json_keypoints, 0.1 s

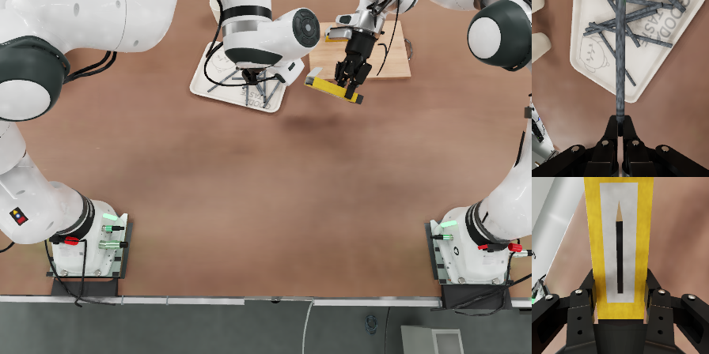R 384 -187 112, -82 29 -49, 57 44 -70, 45. L 403 109 215, 38 43 -82, -89 -7 -45, 7. Camera -222 21 1028, 35 2 -94, 2 -100 -1
{"right": {"points": [483.4, -221.5, 170.8, 366.0, -201.4, 135.0, 402.9, -172.6, 89.6]}, "left": {"points": [356.9, 57.2, 313.6, 391.1, 107.6, 209.3, 415.0, 109.5, 221.5]}}

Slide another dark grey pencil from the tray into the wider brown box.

{"right": {"points": [483.4, -221.5, 171.0, 377.3, -192.7, 121.3, 391.7, -181.4, 103.6]}, "left": {"points": [328.7, 43.1, 362.9, 375.9, 99.8, 267.7, 393.8, 96.2, 276.6]}}
